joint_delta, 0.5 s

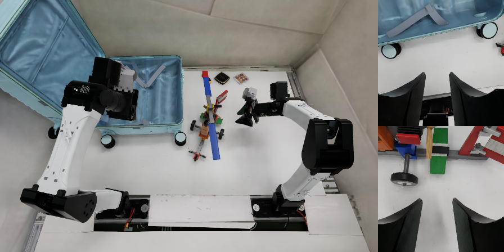R joints -1 101 65 -27 -58 -58, 371 -184 98, 24 84 -48, 96 -29 -3, 46. L joints -12 77 94 -76 0 -1, 269 252 273, 51 -10 -86, -19 -98 0, 36. Camera -115 39 850, 51 0 -86, -1 -100 -1

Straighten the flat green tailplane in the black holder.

R499500497507503504501 L500500500500500500501
